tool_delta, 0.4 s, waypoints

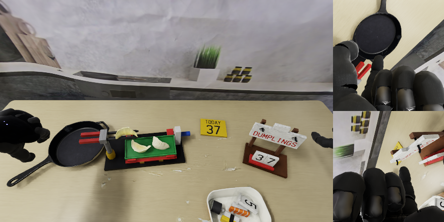R 427 375 273, 23 80 55, 92 1 -40, 55, tips -58 -129 188, -39 -197 192, -26 -129 97, -21 -133 86, 2 -125 79. L -345 393 250, -8 100 -1, 0 0 100, 33, tips -39 128 201, -18 166 196, -20 121 110, -9 124 99, -1 121 84. Camera 615, -1 72 70, 100 1 0

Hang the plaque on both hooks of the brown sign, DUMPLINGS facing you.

R500505497500500500503t501500500i500500500 L500499500500500500499t500499500i500501500
